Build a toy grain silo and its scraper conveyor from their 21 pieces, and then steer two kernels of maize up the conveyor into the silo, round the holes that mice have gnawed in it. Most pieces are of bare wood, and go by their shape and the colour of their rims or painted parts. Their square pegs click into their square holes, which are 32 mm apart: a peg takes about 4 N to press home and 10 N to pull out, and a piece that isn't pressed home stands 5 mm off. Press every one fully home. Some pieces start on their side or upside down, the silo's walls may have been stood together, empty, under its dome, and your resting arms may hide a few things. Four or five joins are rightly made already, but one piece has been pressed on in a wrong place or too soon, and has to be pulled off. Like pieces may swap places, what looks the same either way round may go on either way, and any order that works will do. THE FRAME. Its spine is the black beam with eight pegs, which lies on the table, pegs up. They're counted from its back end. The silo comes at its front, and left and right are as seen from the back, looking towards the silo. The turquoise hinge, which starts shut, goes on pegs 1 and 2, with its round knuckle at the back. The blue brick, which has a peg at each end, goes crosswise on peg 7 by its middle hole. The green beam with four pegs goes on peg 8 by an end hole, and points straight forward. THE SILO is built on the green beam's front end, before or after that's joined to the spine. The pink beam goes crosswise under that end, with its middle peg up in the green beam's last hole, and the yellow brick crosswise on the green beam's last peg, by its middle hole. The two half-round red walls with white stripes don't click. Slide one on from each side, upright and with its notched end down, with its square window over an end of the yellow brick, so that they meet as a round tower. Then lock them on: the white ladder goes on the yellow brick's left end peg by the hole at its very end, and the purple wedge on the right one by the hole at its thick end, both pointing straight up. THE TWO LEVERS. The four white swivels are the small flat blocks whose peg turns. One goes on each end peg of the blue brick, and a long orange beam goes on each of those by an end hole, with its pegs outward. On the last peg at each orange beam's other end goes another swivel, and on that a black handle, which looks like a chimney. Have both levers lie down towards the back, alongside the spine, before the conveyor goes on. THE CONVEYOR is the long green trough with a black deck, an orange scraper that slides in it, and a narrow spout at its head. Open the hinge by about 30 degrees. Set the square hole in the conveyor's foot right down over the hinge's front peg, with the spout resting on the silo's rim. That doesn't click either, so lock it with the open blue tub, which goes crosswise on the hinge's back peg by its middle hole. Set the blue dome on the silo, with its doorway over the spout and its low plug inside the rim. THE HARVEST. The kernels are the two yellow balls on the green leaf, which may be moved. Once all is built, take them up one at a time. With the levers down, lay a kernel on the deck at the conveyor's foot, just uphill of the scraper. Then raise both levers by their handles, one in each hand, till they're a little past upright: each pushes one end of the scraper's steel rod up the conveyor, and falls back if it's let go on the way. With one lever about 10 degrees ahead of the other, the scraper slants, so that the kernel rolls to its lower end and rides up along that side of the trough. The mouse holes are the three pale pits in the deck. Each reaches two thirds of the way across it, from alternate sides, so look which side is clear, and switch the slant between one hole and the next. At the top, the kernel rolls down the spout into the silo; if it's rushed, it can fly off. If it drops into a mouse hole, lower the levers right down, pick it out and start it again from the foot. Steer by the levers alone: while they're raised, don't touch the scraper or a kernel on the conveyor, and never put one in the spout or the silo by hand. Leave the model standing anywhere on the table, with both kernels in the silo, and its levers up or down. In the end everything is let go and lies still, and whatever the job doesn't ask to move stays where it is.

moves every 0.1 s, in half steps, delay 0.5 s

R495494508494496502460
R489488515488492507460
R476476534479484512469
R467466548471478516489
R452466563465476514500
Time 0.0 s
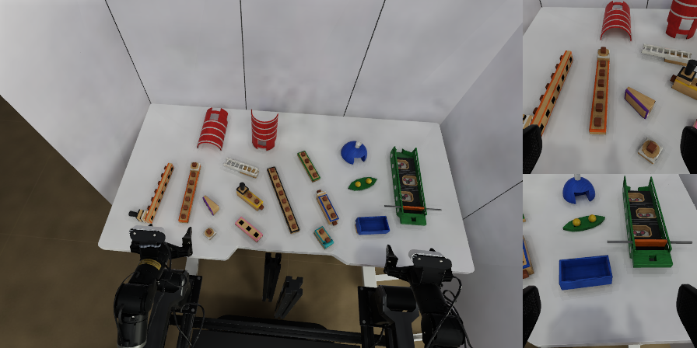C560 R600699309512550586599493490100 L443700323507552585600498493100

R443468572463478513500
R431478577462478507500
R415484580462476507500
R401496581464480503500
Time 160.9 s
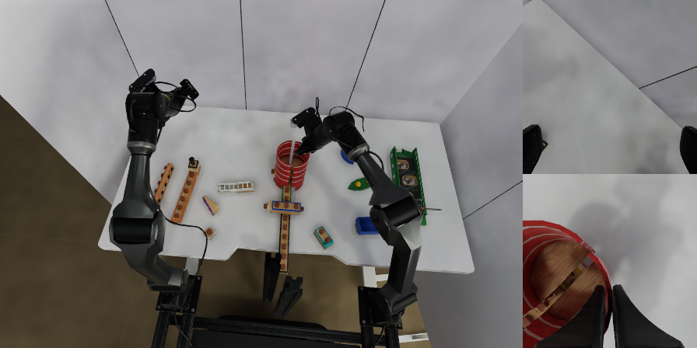C560 R539705394476591533576497565005 L446667403507572569577452543099

R494498502
R490500503
R488500501
R486500499
R486500499
R490500499
R492500497
R494500494
R496500494
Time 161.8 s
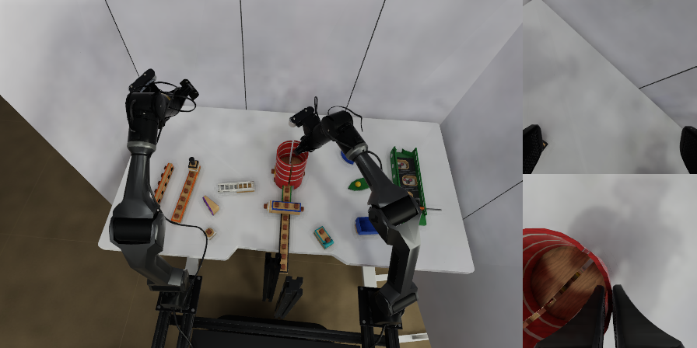C560 R538705395476591534576496565004 L446667403507572569577452543099

R496500494
R496500494
R496502494
R498502496
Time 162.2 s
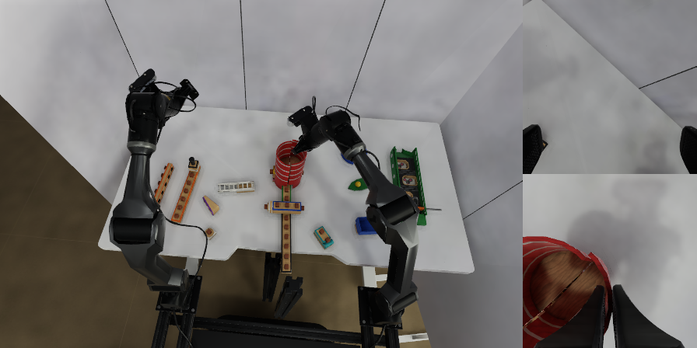C560 R537705395476591535576496565004 L446667403507572569577452543099

hold
hold
R514498503500496502496
R524496506500490502496
R536494505500490502496
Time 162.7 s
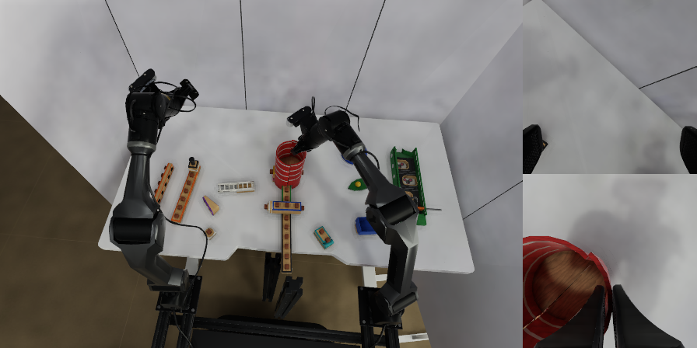C560 R536705394476591534576496565004 L446667403507572569577452543099

R546490503500494500496
R536490499
R522490498
R510492497
R506494498
R506494496
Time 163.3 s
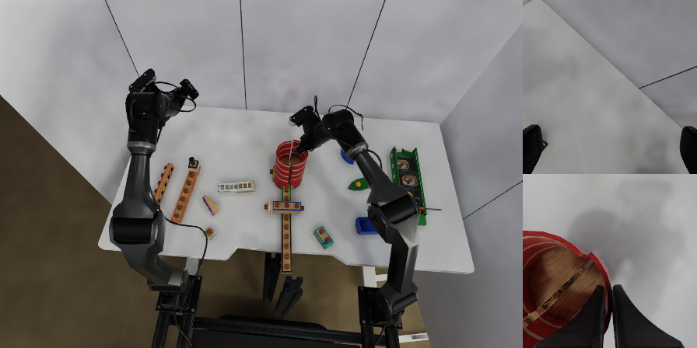C560 R540705395474591533574497568004 L446667403507572569577452543099

R506494498
R506496498
R504498500
hold
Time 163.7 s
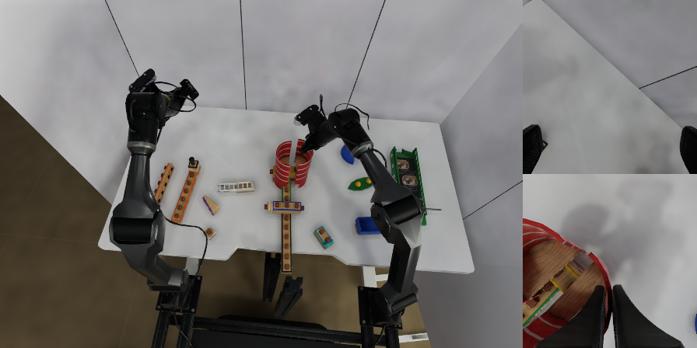C560 R542704395474591533573496568004 L446667403507572569577452543099

hold
hold
R498504500
R494510498498500502496
R494508498
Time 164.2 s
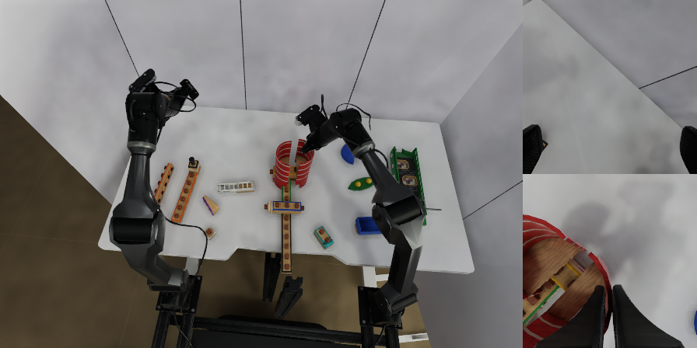C560 R542704395474591533573497568004 L446667403507572569577452543099

R494504502
R486500507
R481498509
R475496510
R471500510504500502496
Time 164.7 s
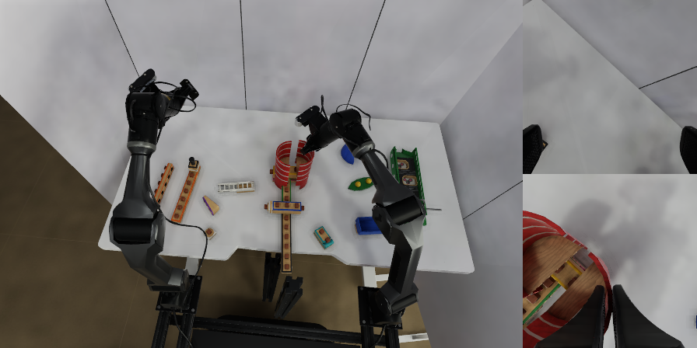C560 R542705394473591531573498568004 L446667403507572569577452543099

R470504506
R474504508
R479504510
R481502509502502500496
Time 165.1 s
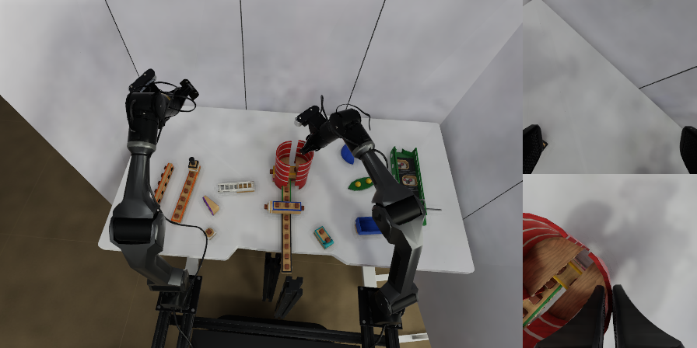C560 R541704395473591532573498568004 L446667403507572569577452543099

R480504507
R478504508502502500496
R480504507
R484504505
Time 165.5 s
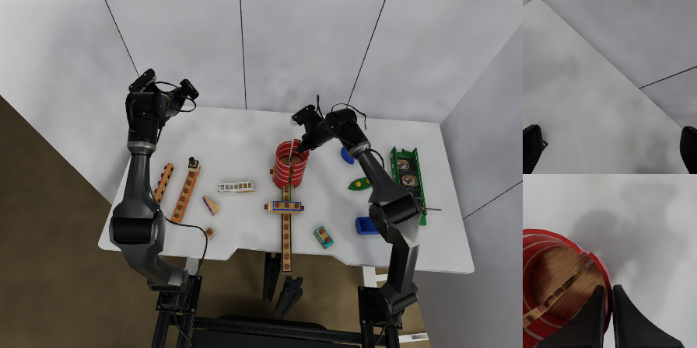C560 R538703395471590533573498568004 L446667403507572569577452543099

R488502505
R488502505
R488502505
R488502505
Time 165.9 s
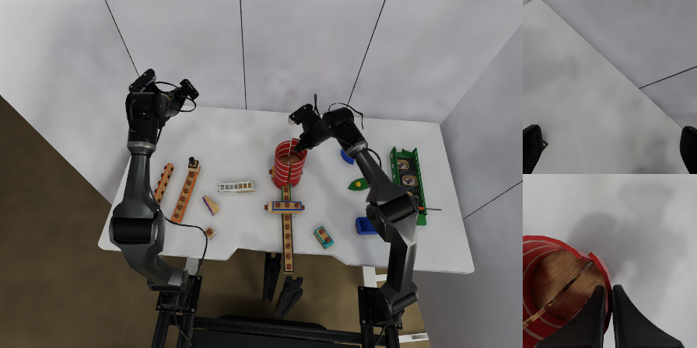C560 R536704396472590533573497568004 L446667403507572569577452543099

R490504505
R494502502
R496502502
hold
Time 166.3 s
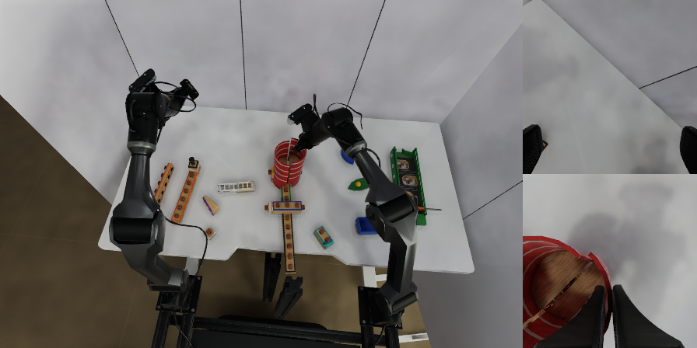C560 R536704396472590534573497568004 L446667403507572569577452543099

hold
hold
hold
R498502500
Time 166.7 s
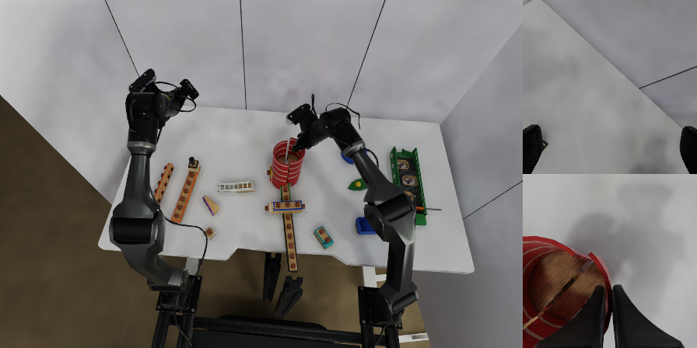C560 R535704396473590534573497568004 L446667403507572569577452543099

R498504498
R498504498
R500504498
R502502498500500500518
R502502498500500500518
R504502496500500500513
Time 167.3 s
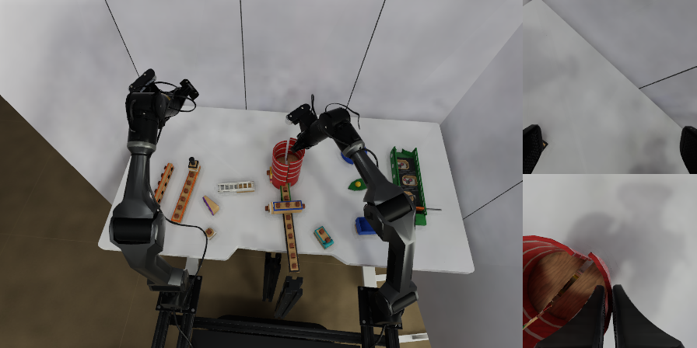C560 R535704397472590534573497568004 L446667403507572569577452543099

R506502496
R506498496
R504496498
R504496498
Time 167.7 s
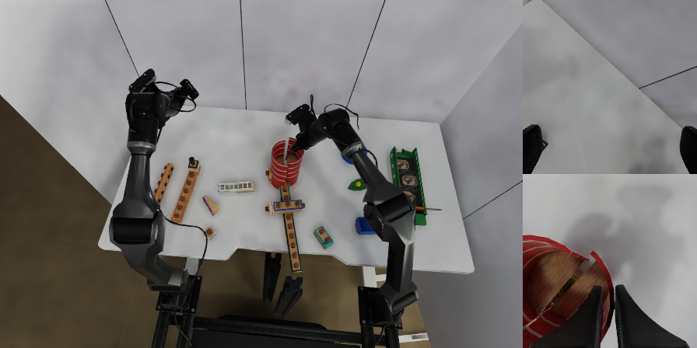C560 R534705397472589535574497568020 L446667403507572569577452543099

R504502502504502504500
R502504504507506508500
R501506508513510515500
R499504512519512519500
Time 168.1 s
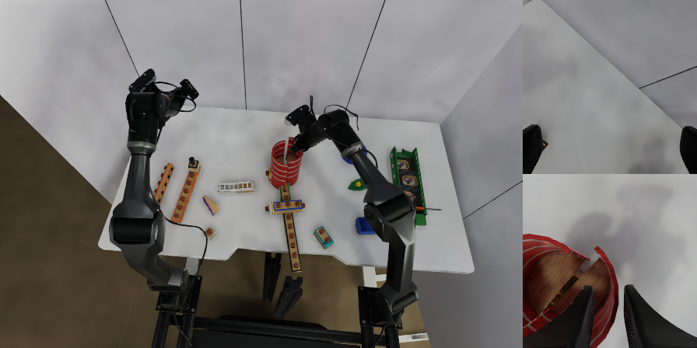C560 R534705396472590535574497568021 L446667403507572569577452543099

R501504516519514519500
R503500518519514519500
R503498514513510513500
R503496510509506507500
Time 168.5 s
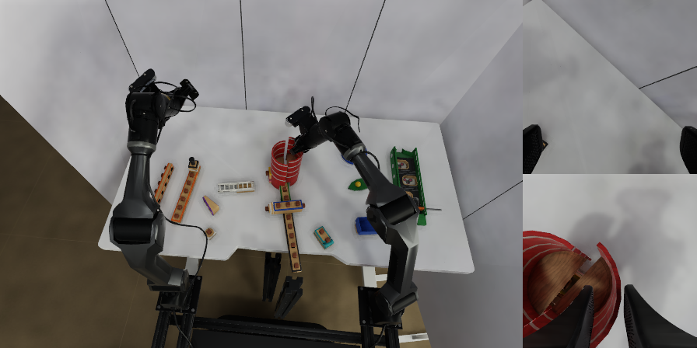C560 R534706396470588537575497567021 L446667403507572569577452543099

R503496508
R504496506
R504498506
R504498506
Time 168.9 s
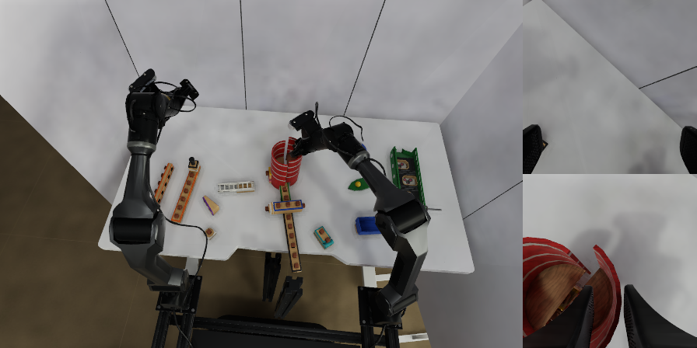C560 R534707397465581547579498562021 L446667403507572569577452543099

R502498504
hold
hold
hold
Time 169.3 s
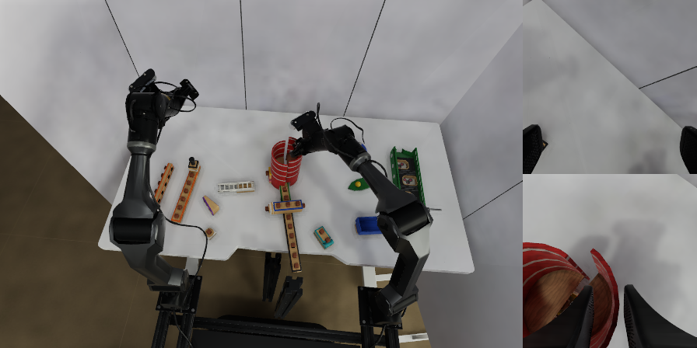C560 R534707397464580549579498561021 L446667403507572569577452543099

R500500504
R499502508
R499502508
R498502506
R498506504
R498506504
R498506504498500498479
R496508504498500500479
